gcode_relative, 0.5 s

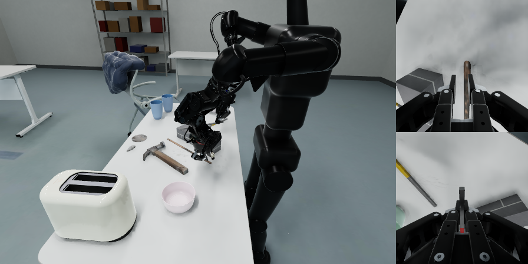R 275 -110 86, 32 13 -94, -40 92 0, 8. L 316 140 33, -20 -41 -89, 57 69 -45, 20. Camera 283 904 572, 8 -87 -48, -100 -10 0

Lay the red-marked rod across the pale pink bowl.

T1 G91 G1 X19.9 Y6.5 Z7.8 A0.2 B-0.2 C26.4 S0.0
T2 G91 G1 X3.7 Y-7.9 Z67.5 A-0.9 B-7.8 C-10.3 S21.0
